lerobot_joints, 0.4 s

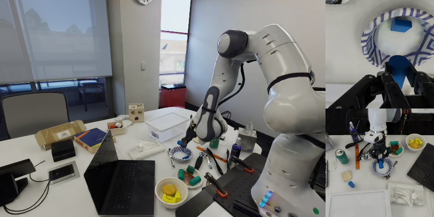R joints -21 45 3 -138 -20 207 -9, 518 -90 96, 41 5 -91, -14 99 -1, 29. Camera -69 565 673, 73 -58 -36, -61 -79 3
{"j1.pos": -21.2, "j2.pos": 44.5, "j3.pos": 2.9, "j4.pos": -138.4, "j5.pos": -20.0, "j6.pos": 206.9, "j7.pos": -9.2, "grip.pos": 33}

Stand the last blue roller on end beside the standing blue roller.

{"j1.pos": -21.5, "j2.pos": 44.1, "j3.pos": 3.0, "j4.pos": -138.9, "j5.pos": -20.5, "j6.pos": 207.5, "j7.pos": -8.8, "grip.pos": 0}
